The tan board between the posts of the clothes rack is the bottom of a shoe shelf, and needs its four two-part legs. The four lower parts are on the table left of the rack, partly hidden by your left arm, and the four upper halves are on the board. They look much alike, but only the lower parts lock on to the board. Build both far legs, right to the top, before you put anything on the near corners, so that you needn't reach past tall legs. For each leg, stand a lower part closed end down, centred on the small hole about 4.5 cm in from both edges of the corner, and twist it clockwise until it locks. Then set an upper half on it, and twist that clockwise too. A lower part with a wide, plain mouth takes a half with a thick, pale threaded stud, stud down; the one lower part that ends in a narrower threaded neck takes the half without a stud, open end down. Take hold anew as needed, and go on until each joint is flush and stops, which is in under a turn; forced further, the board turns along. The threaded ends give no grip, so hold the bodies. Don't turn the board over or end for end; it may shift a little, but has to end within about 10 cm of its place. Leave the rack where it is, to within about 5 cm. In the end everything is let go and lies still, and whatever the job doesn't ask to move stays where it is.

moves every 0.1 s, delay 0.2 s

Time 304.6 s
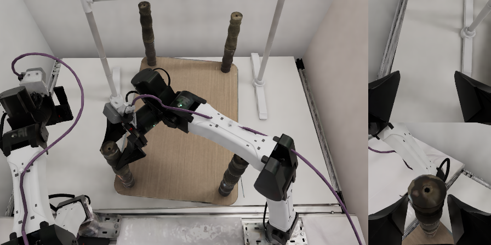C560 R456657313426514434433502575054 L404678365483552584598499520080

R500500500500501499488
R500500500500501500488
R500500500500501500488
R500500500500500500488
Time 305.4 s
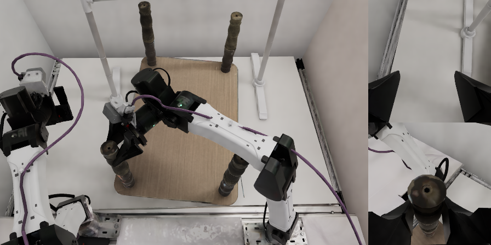C560 R456657314426515435434501575036 L404678365483552584598499520080

R493498512501522501504
R494499514501530501500
R493499515501534500500
R493500518500535500500
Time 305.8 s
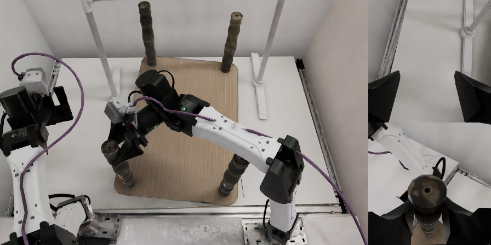C560 R456657314423514438438501578036 L404678365483552584598499520080

R494501518499536500500
R496501518499537500500
R498501518500537500500
R499501511500533500500
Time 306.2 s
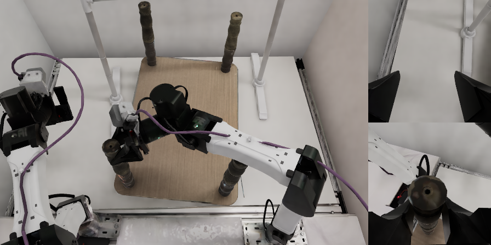C560 R455657316409516463462501593036 L404678365483552584598499520080

R500500504500528501500
R500500504500520501500
R501500504499513501500
R501500504499507501500
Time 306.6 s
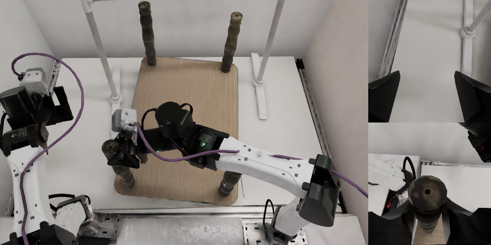C560 R455657317402517493493500600036 L404678365483552584598499520080

R501500502499504501500
R501500501500503501500
hold
hold
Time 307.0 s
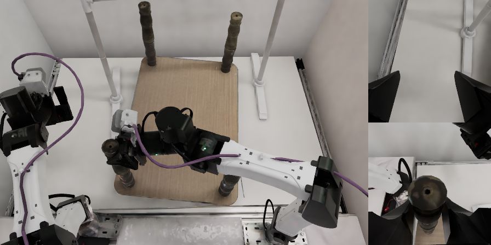C560 R455657318401517499499501600036 L404678365483552584598499520080

hold
hold
hold
hold
